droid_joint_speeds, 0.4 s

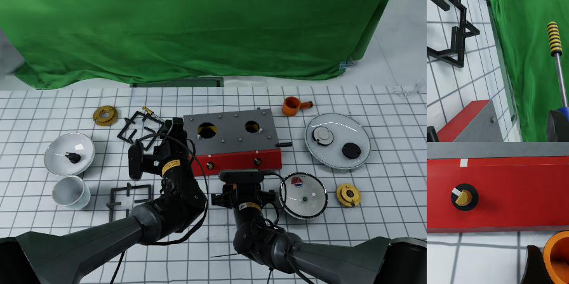R joints 55 115 -49 73 -43 -37, 338 -42 26, 76 6 -64, 8 -100 -1, 36. L joints -46 107 -57 -81 -57 -26, 418 120 152, 92 22 -33, 38 -21 90, 14. Camera 89 18 676, 49 1 -87, 1 -100 0

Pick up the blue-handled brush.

[0.01, 0.00, 0.00, 0.00, 0.01, 0.00, 0.45, 0.00, 0.00, 0.00, 0.00, 0.00, 0.00, 1.00]
